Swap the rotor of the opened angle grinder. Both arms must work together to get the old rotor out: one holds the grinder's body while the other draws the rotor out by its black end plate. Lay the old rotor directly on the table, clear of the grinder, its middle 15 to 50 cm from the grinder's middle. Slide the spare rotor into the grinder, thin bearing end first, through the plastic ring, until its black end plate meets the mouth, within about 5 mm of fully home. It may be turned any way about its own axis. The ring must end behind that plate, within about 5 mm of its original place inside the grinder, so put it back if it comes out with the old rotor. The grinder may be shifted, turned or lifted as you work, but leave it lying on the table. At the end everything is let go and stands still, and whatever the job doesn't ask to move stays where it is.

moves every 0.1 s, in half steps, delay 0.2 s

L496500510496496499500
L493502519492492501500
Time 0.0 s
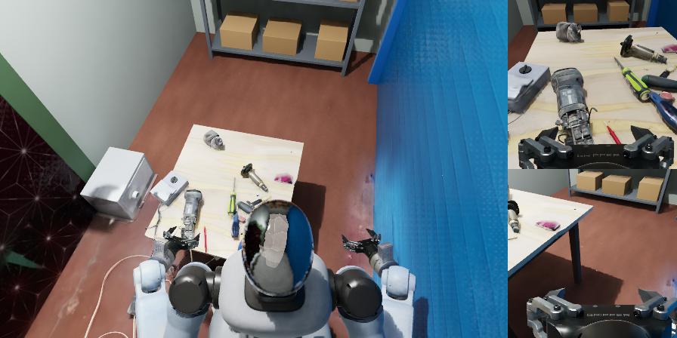C557 R592793368480559578597499526104e581753222 L425796371519560578597503474103e434756226

L493498541487486502500e369458528
L491500551486482502500e281388546
L497514530483490503500e304386552
L499520520481490505500e350412568
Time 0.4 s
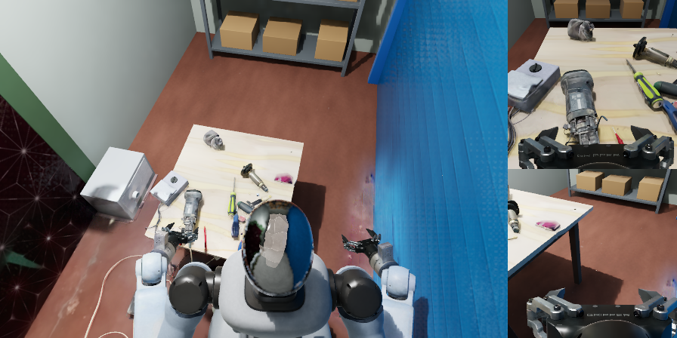C557 R592793368480559578597499526104e581753222 L422795377512563576599501483103e422754230

L497514520485492504500
L501506520489494502500
L496502522494494501500e444472553
L497502518494496501500e453472547
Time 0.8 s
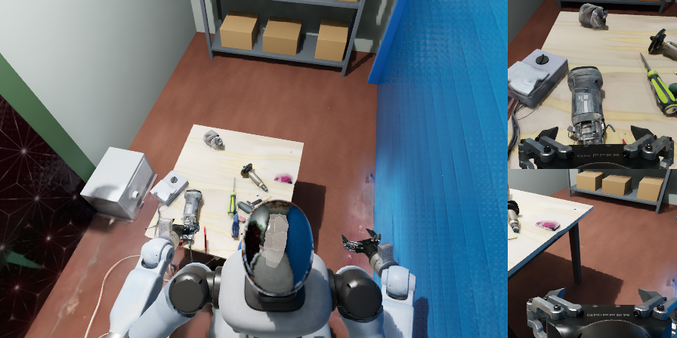C557 R592793368480559578597499526104e581753222 L421797382505571570600501491103e394739241

L494504511494496501500
L496502510496496501500
L496500511498496502500e468472535
L498502512496496501500e460458542
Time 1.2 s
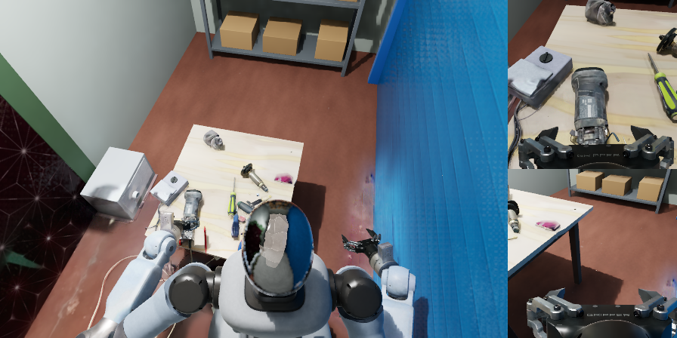C557 R592793368480559578597499526104e581753222 L420797385503574567600501495103e386735250

L494506509493496503500
L497502506
Le486474512
Le486472508
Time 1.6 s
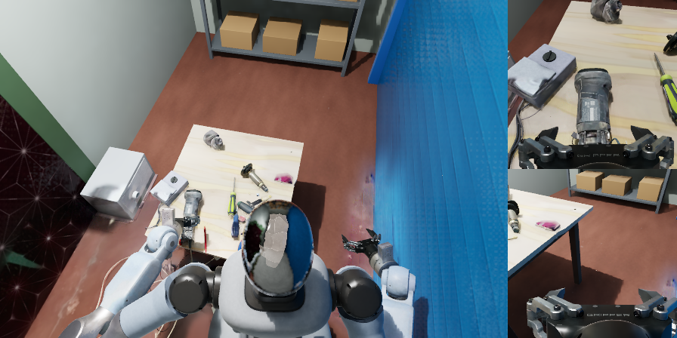C557 R592793368480559578597499526104e581753222 L420798387500576565600502498103e381731256

hold
hold
hold
hold
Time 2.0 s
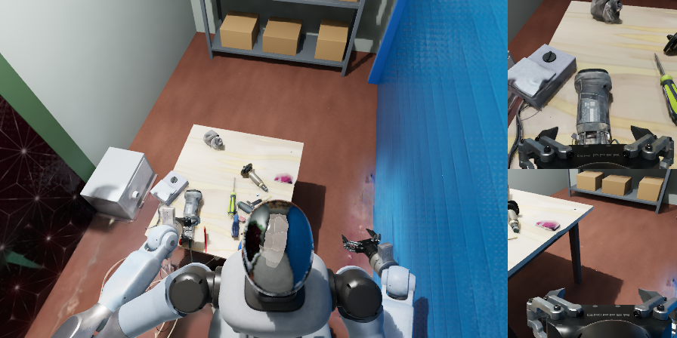C557 R592793368480559578597499526104e581753222 L420798388500576565600502498103e379728258

L500514512500500500484
L500528524502500500484
L500546536500500500488e460452580
L500550538e455440598
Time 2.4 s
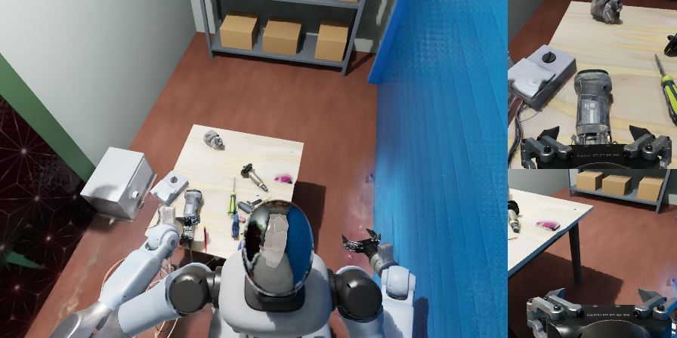C557 R592793368480559578597499526104e581753222 L420799389500576565600502498096e378727261

L495548532
L496540526
L496532524
L497524520
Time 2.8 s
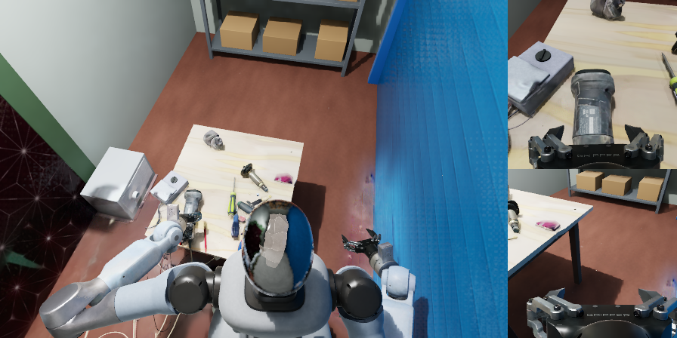C557 R592793368480559578597499526104e581753222 L420808397500576565600501498088e371718277

L496520513
L496516511
L498510510
L501508508
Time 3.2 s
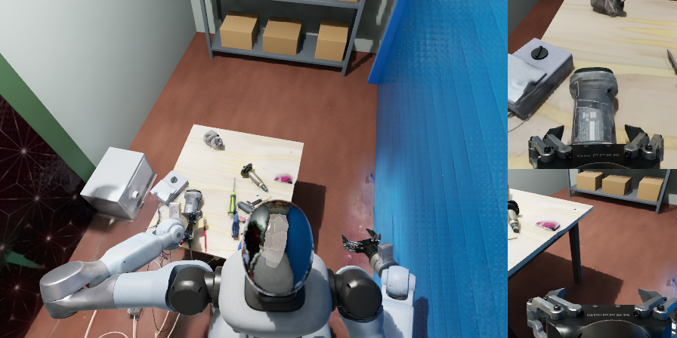C557 R592793368480559578597499526104e581753222 L420812400500576565600502498088e369712289

L498506510
L499510508
L498508510
L499508508
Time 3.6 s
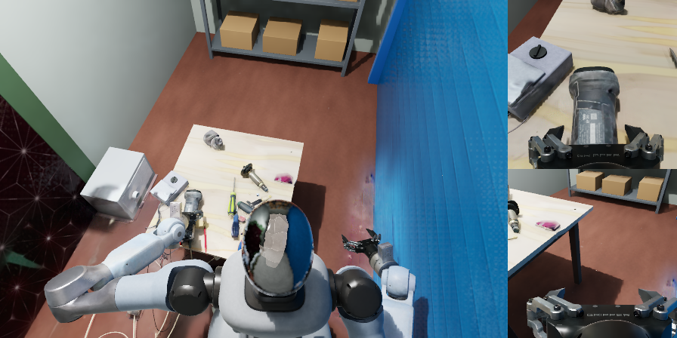C557 R592793368480559578597499526104e581753222 L420814402500576565600502498088e370718287

L499504506500500500460
L500504502500500500460
L500502500500500500460
L498502498500500500460
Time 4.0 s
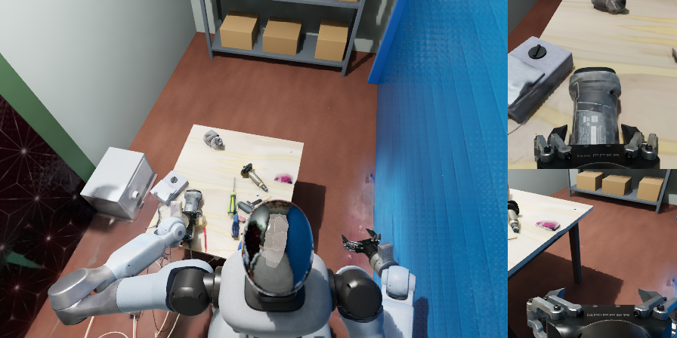C557 R592793368480559578597499526104e581753222 L420815403500576565600502498071e371722286

L498502500500500500460
L500502498500500500460
hold
hold
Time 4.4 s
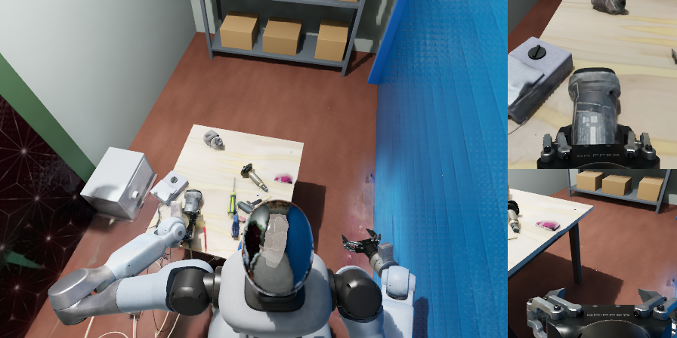C557 R592793368480559578597499526104e581753222 L420815403500576565600502498063e370721287

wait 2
L500484500
L500468500
L502438502503502505490
L507408515507506505490
L523412522514514515490
L524434514517516521490e502506488
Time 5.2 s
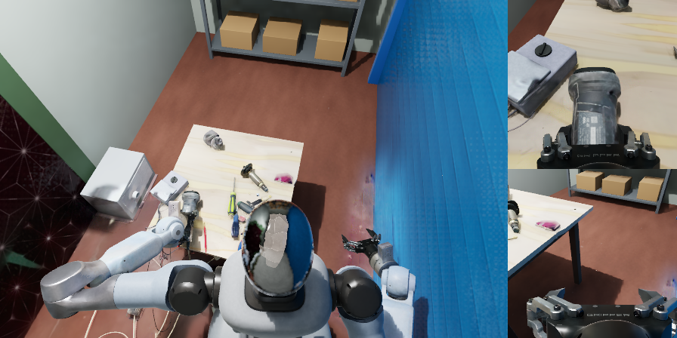C557 R592793368480559578597499526104e581753222 L419810400498578563600504498063e369712289

L527458511516520527490
L531470511516522527490
L529478509515520529490
L529482507515520529490e514402622
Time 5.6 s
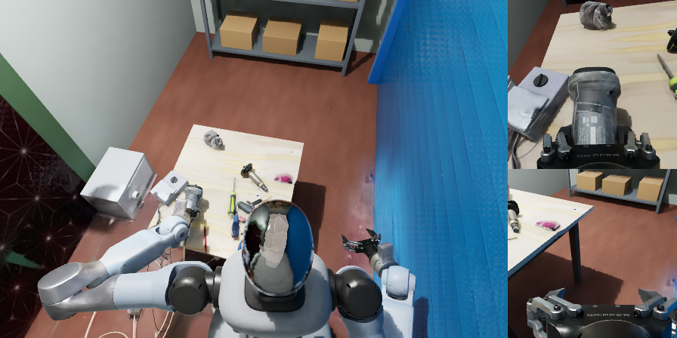C557 R592793368480559578597499526104e581753222 L422801402494572569597520488063e369709291

L532484505513524531490e519440601
L530488503513522529490
L529482509516520525490
L529482509514518523490
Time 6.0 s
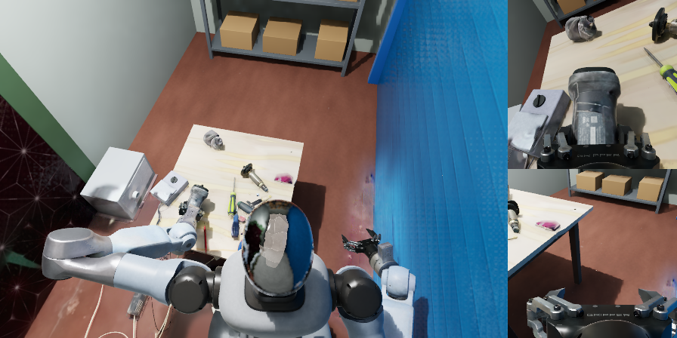C557 R592793368480559578597499526104e581753222 L425800401489564576588542477063e371694311

L523484508511514516490
L523482510510512514490
L518482511510512514490
L522480512511514516490
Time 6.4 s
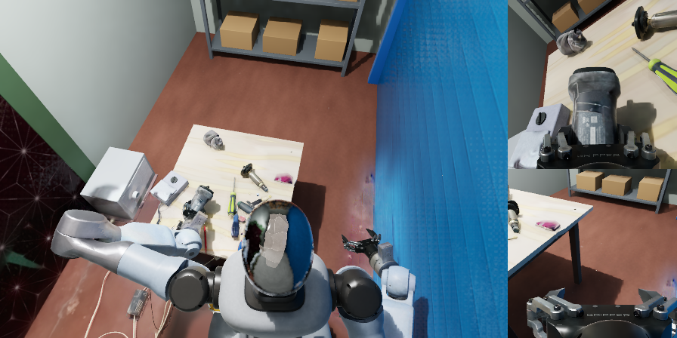C557 R592793368480559578597499526104e581753222 L429799401488557581577557471063e375692323

L514482511509508510490
L512486510507504505490
L514482513509506508490
L512482514507506505490
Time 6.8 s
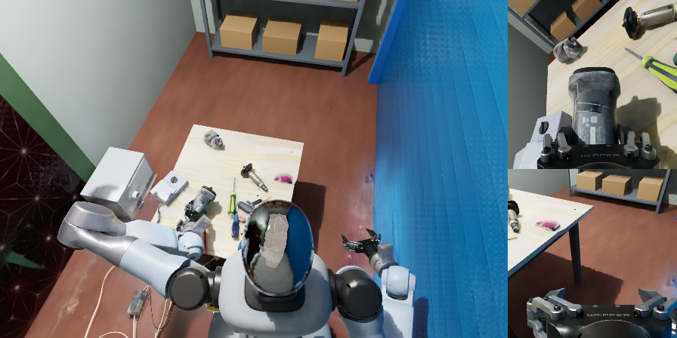C557 R592793368480559578597499526104e581753222 L431799401489554584570564468063e377692329

L508482514506502501490e497504495
L506482513506500499490e495504493
L506482513506500499490
L506482515506502499490
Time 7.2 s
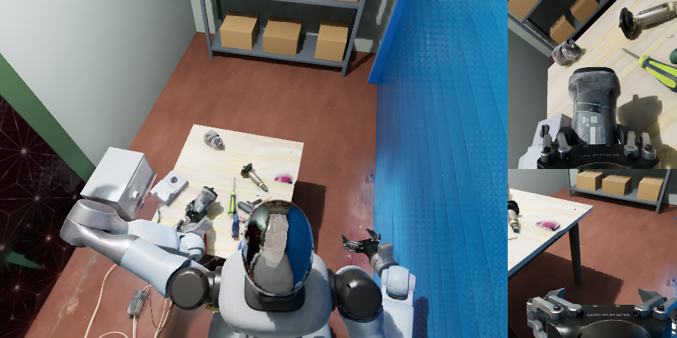C557 R592793368480559578597499526104e581753222 L432799401489553584567566467063e378693330

L506480515506502499490
L502486511
L501494504
L502496502
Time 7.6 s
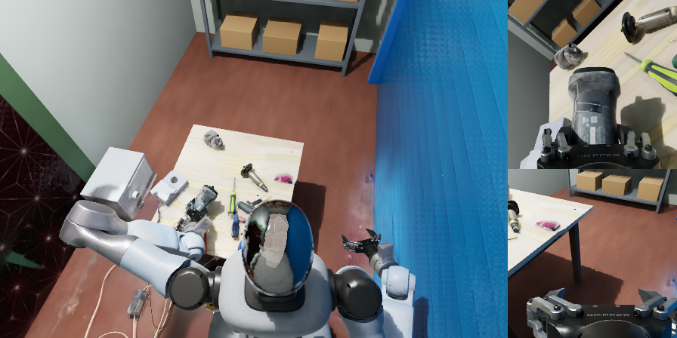C557 R592793368480559578597499526104e581753222 L432797402490551585567567468063e378693330

L502496502
L502496502
hold
hold
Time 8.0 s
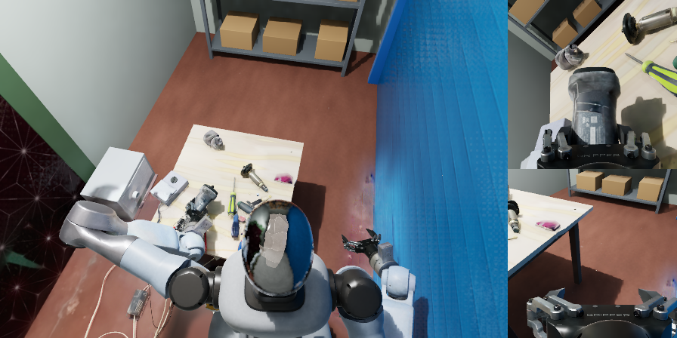C557 R592793368480559578597499526104e581753222 L432797402490551586567567469063e378693329

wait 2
R495500503e500504502
R485500514504498503500e501512508
R468496531507494507500e501526520
R452496545510492510500e502540533
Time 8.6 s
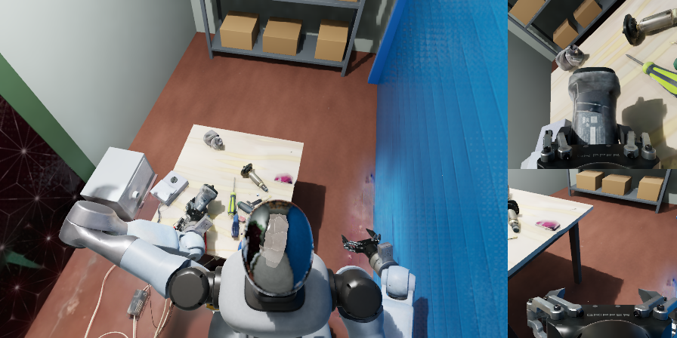C557 R591793368479558579597499526104e581754223 L432796403490550586567567469063e377693329

R435492560514488513500e503550543
R416488573516484515500e505560556
R399478582520480516500e504568570
R379466589524476516500e504570582
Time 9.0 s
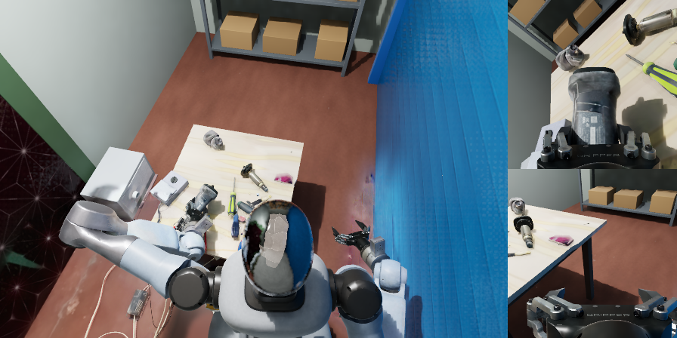C557 R581792378470550581594504533104e581762230 L432796403490550586567567469063e377693329

R361456592524472516500e504572596
R344444593526468515500e505572611
R329428588529462511500e507566625
R317418576529458507500e509558636
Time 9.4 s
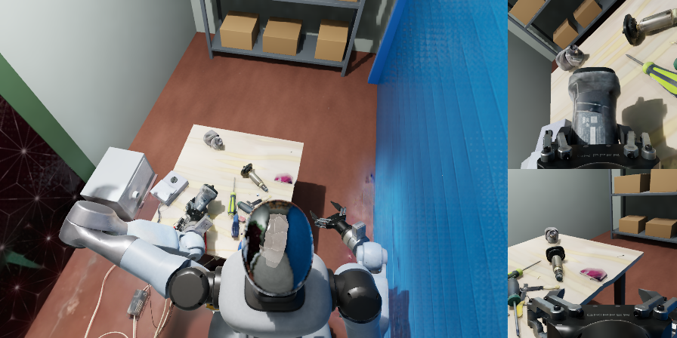C557 R555785396451533581586508550104e582776247 L432796403490550586567567469063e377693329

R307408562532456503500e508548645
R298406543533454499500e506534653
R295406522534452494500e507520661
R297412502537452488500e508506666
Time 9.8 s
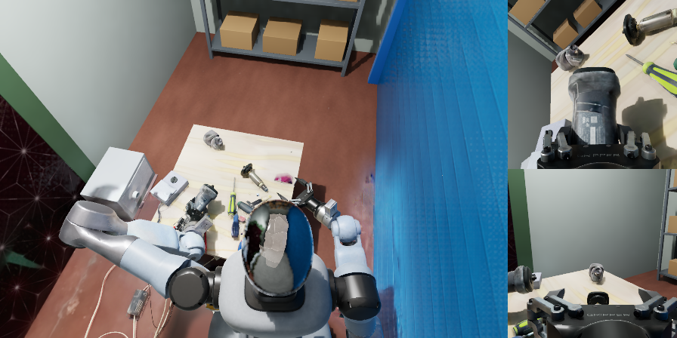C557 R518768409428514567568498573104e584787274 L432796403490550586567567469063e377693329

R304424483538452482500e508488668
R315446464539452476500e508472668
R334466453540454470500e507456663
R353492448539456464500e506440657
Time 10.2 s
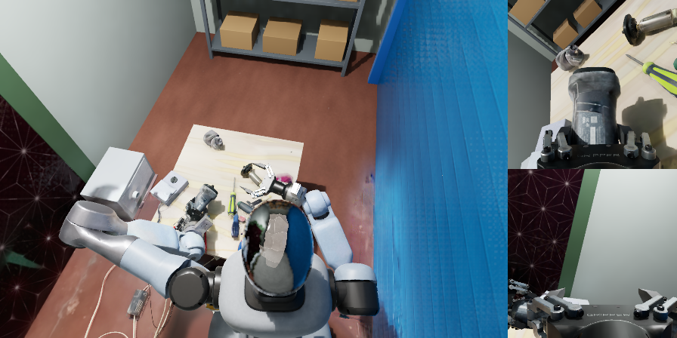C557 R478752408410508542538471588104e585787307 L432796403490550586567567469063e377693329

R377512450539460460500e505426649
R402534459540464458500e507414637
R428554471540468456500e507404623
R455568488538474454500e508398609
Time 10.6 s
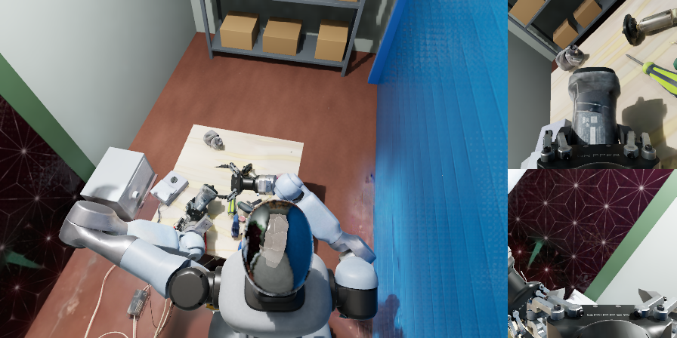C557 R449750398404523517501442582104e586775337 L432796403490550586567567469063e377693329

R479574506538478454500e506394594
R498574522536482455500e506392582
R518572538534486457500e505396568
R534566550533488459500e505400554
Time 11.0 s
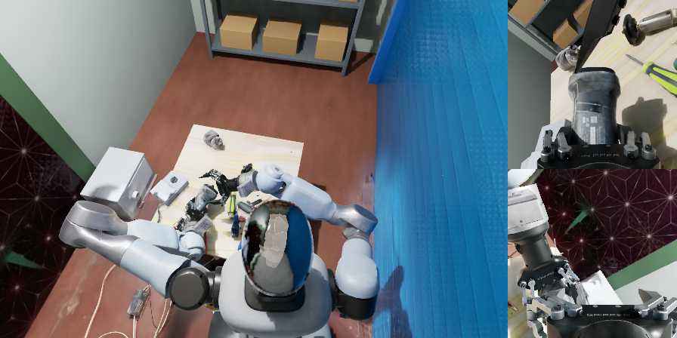C557 R441763396413549510466428561104e587755358 L432796403490550586567567469063e377693329

R543556558529492462500e505408543
R546544561526496468500e504418533
R545534556521498473500e504428525
R540524549518498477500e503442519
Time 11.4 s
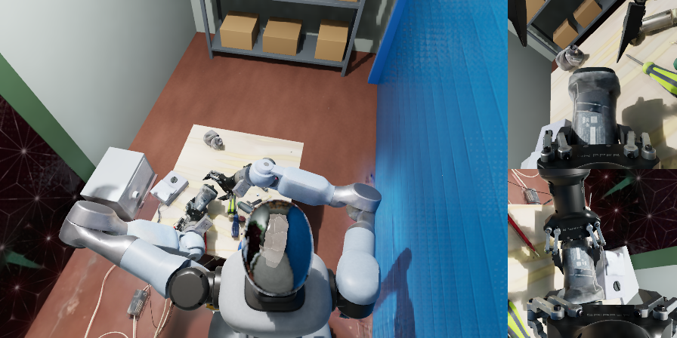C557 R447776405428568516443429541104e587736369 L432796403490550586567567469063e377693329

R532516540513498484500e500458512
R520508524508500491500e501476506
R510504512e502490502
R503500505
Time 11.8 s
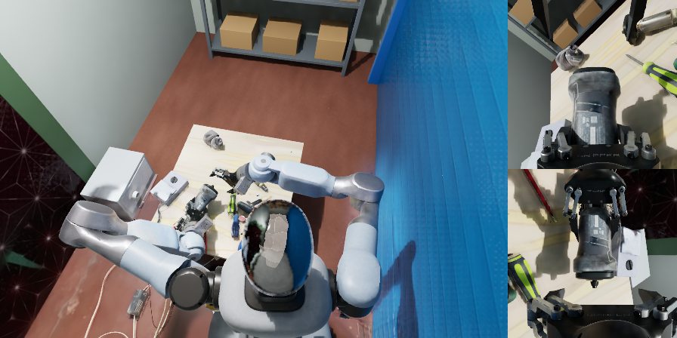C557 R454780413438575523433434533104e588726372 L432796403490550586567567469063e377693329

hold
hold
hold
R492512499500500500487
R483524495500500500487
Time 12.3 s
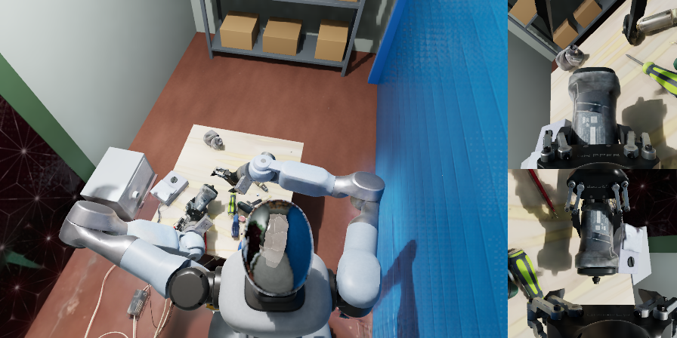C557 R454780414438575524432434533104e588725373 L432796403490550586567567469063e377693329

R468542495500500500490
R464548498
R467546501
R483526503
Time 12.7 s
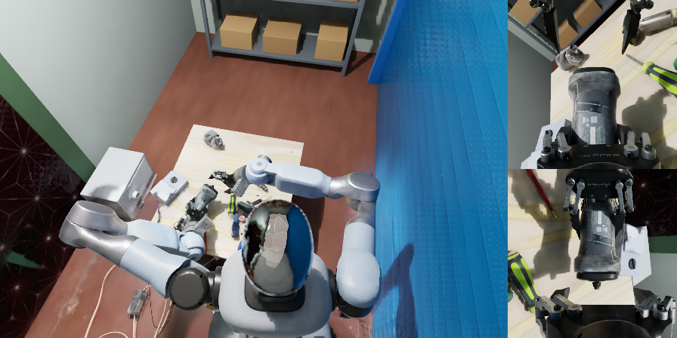C557 R450785414438575524432434532091e585727373 L432796403490550586567567469063e377693329

R485520506
R483520507
R481524503
R487520502
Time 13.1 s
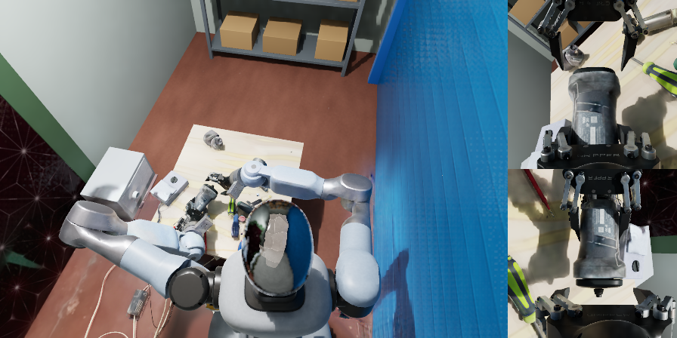C557 R446790415439575525432434532091e580729374 L432796403490550586567567469063e377693329

R489516502
R492512501
R494510501
R492510501
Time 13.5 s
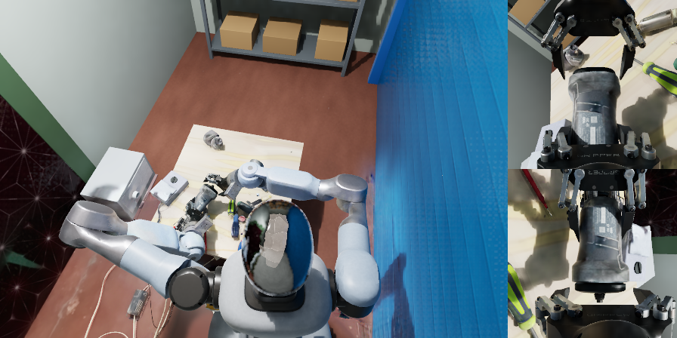C557 R444793416439575525432434532091e577731374 L432796403490550586567567469063e377693329

R490512498
R490514498
R494510499
R496506499498500500460
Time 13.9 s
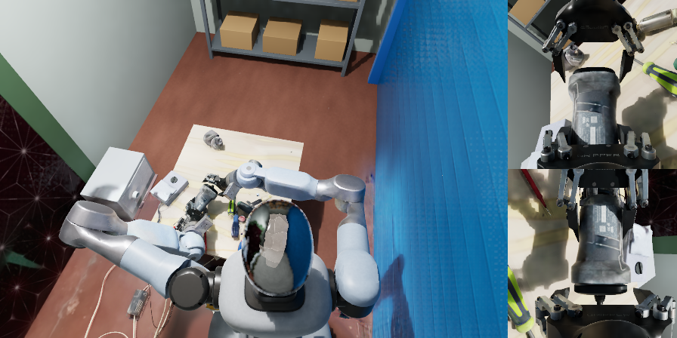C557 R442795416439575525432434532091e576731374 L432796403490550586567567469063e377693329

R496502497500500500460
R496502497500500502460
R496500497500498502460
R496500497500498502460
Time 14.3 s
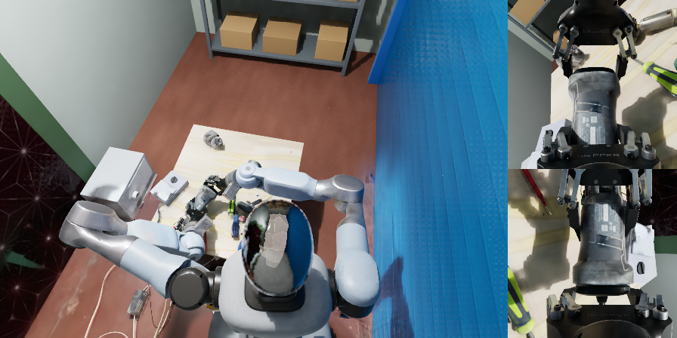C557 R442796416439575525432434533072e575732374 L432796403490550586567567469063e377693329

R498500498500500500460
hold
hold
hold
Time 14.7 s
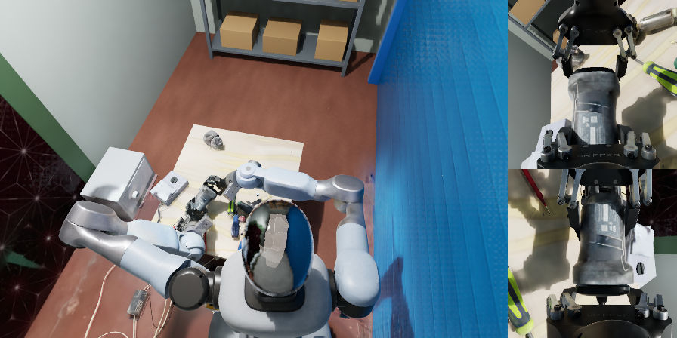C557 R442796416439575524432434532072e575732374 L432796403490550586567567469063e377693329

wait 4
R503498505
R506498511
R511496520
R516494527
R521494534
R526494539
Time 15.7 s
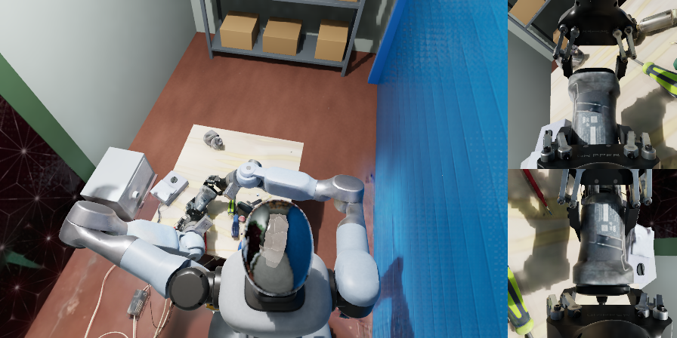C557 R442796416438575523432434532072e575732374 L432796403490550586568567469063e377693329

R529494546 L496504497
R532494550 L494506497
R535494557502506498490 L493506495
R540494564502508498490 L491508492
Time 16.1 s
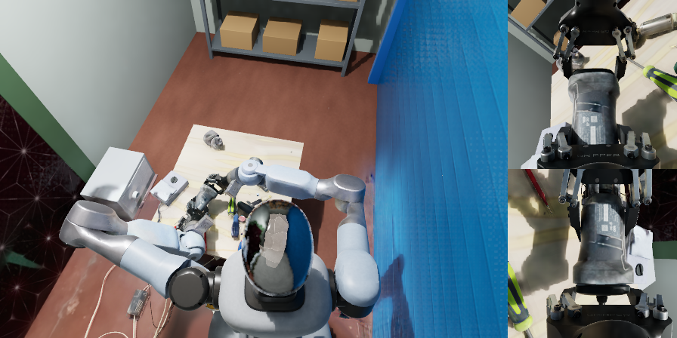C557 R443795417437575521432434531072e576732374 L433795403491549586568567469063e378693329

R551494582505510497490 L489510492
R564492600505512497490 L488514490
R579490621505514495490 L488516488495496503490
R590490639507516495490 L484520485493496503490
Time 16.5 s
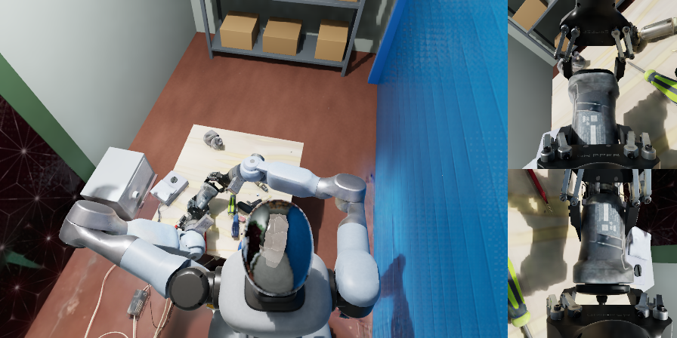C557 R443794419435574517432433530072e576731374 L434794405492548587568567469063e378693329

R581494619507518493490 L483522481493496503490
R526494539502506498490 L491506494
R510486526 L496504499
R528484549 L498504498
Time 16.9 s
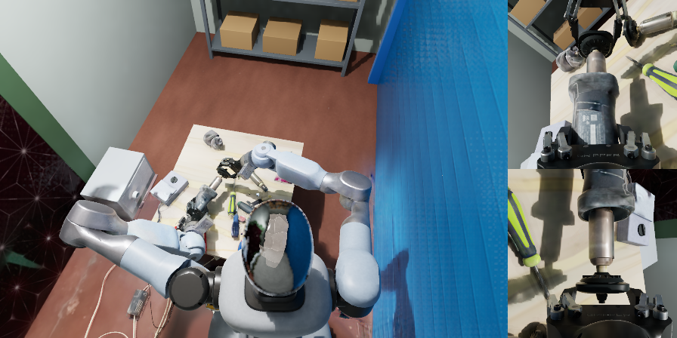C557 R456794437439576524432435533071e579728374 L433796403490550586568567469063e378693330

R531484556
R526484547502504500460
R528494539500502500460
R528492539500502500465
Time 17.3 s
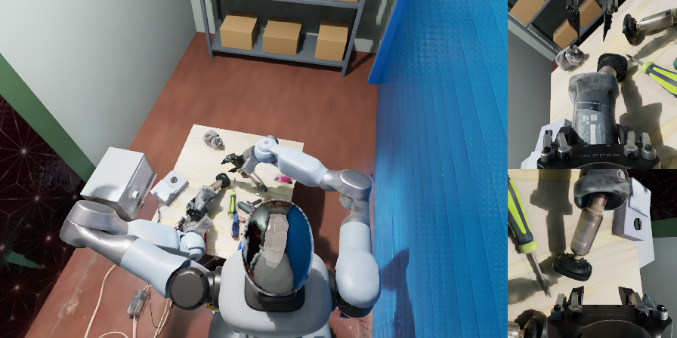C557 R458792443438575523432434532043e579727375 L432797402490550586567567469063e378693330

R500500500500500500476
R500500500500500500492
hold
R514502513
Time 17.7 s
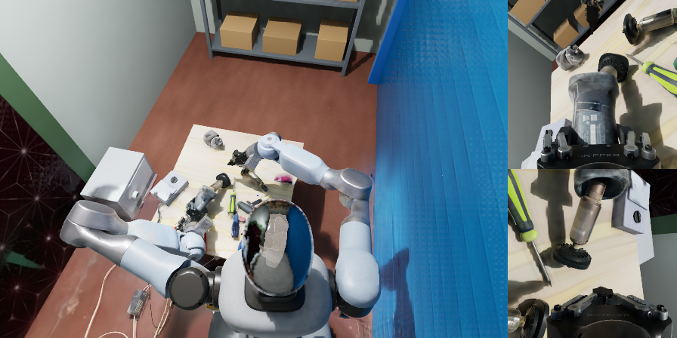C557 R460792446437574523433433532000e579726375 L432797402489550586567567469063e378693330

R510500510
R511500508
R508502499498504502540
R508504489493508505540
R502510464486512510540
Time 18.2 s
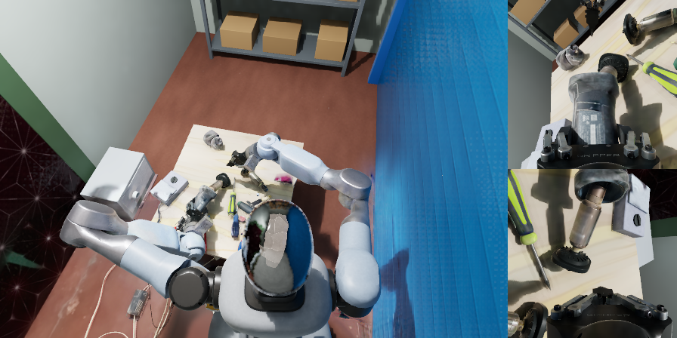C557 R460792446437574523433433532004e579727374 L432797402489550586567567469063e378693330

R499512447483516515529
R499514437481518517517
R498514431479518519508
R491516434479516519500
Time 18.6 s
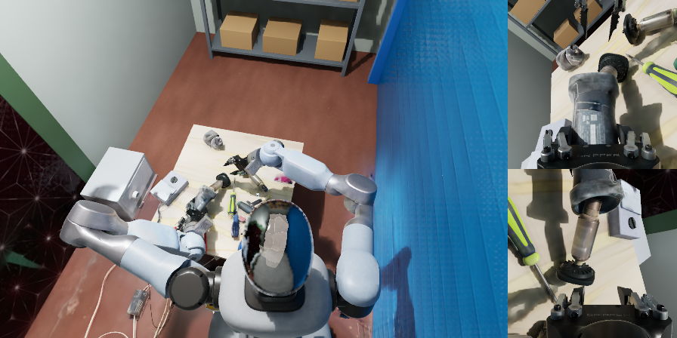C557 R460794439433571522442432545051e585732372 L432797402490550586567567469063e378693330

R488522437479516517500
R474530461486512510500
R468532484493506505500
R472526499
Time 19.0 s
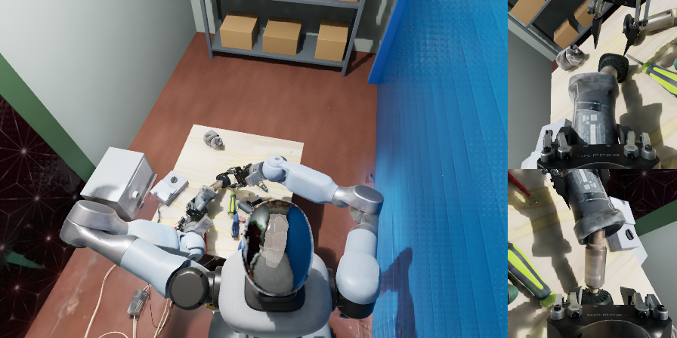C557 R458798427428566521457433561056e590740366 L432796402490550586567567469063e378693330

R485526507
R486522510
R486520508
R491518507
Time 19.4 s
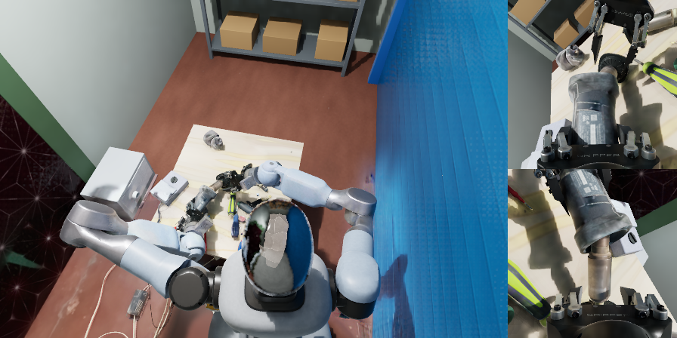C557 R452802426427565521459434563056e586744366 L432796402490550586567567469063e378693330

R495516507
R499510506
R499510504
R495510503
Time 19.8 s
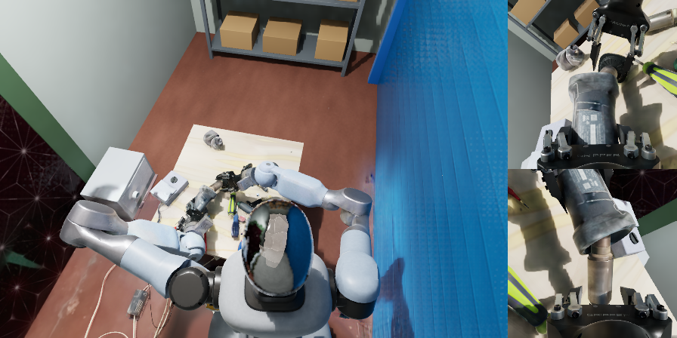C557 R449804426427565521459434563056e583745367 L432796402490550586567567469063e378693330

R493512503
R495512505
R499510506
R501506504500500500460
